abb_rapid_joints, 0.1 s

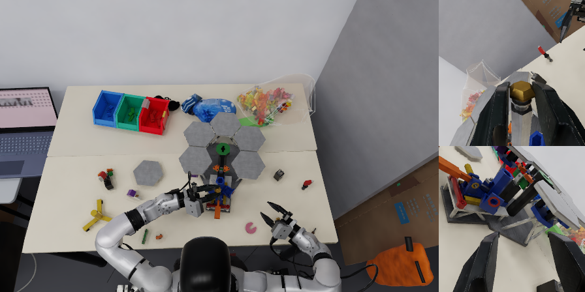R joints 26 -97 14 0 32 -61 -2, 244 -200 147, 69 71 -14, 61 -47 64, 43. L joints -87 72 -80 -19 -46 -19 -11, 280 -29 242, 28 -96 -7, -69 -15 -71, 20. Camera -16 -21 1102, 47 -2 -88, -1 -100 1
T_ROB_R: MoveAbsJ [25.7,-96.5,13.5,0.1,32.2,-60.6,-1.9], vmax, fine, tool0;
T_ROB_R: g_MoveTo 42.9;
T_ROB_L: MoveAbsJ [-87.2,71.7,-79.8,-18.9,-46.0,-18.5,-10.6], vmax, fine, tool0;
T_ROB_L: g_MoveTo 19.8;

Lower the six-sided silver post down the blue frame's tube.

T_ROB_R: g_MoveTo 42.6;
T_ROB_L: MoveAbsJ [-84.3,67.5,-79.7,-20.1,-50.7,-15.4,-0.1], vmax, fine, tool0;
T_ROB_L: g_MoveTo 0.0;
